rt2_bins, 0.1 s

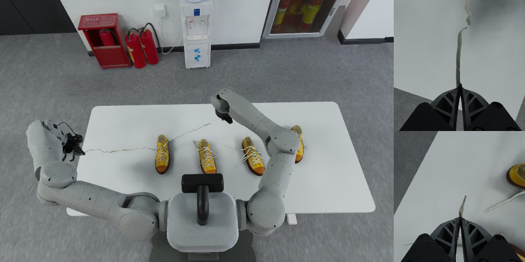R 551 -120 194, 23 -5 -97, -83 -53 -17, 3. L 344 592 202, 5 -17 -98, -94 -35 1, 3. Camera -129 1 1268, 49 2 -87, -1 -100 -2

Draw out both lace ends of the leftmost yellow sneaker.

0 128 127 128 128 128 128 255 128 129 128 128 128 128 255
